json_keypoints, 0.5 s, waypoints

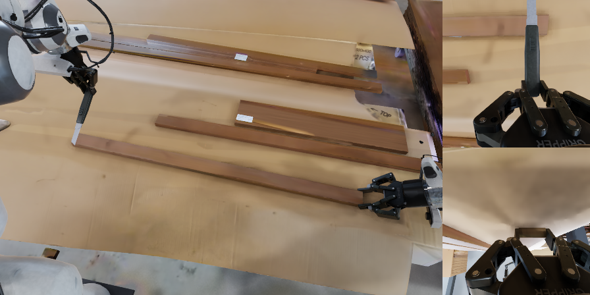R 447 -359 18, 4 77 -64, -100 4 0, 49. L 606 559 150, -1 -8 -100, 6 99 -8, 28. Camera 6 -20 812, 56 12 -82, 20 -98 -1
{"right": {"points": [442.8, -451.1, 94.7, 481.5, -360.8, 17.8, 412.9, -357.7, 17.5]}, "left": {"points": [607.1, 568.8, 269.6, 607.5, 582.5, 148.0, 604.8, 535.1, 152.0]}}

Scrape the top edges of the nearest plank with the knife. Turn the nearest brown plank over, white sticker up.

{"right": {"points": [441.3, -449.6, 91.7, 460.3, -358.3, 14.8, 431.6, -356.9, 14.7]}, "left": {"points": [593.5, 552.8, 285.8, 600.2, 559.7, 165.7, 594.9, 540.4, 166.0]}}
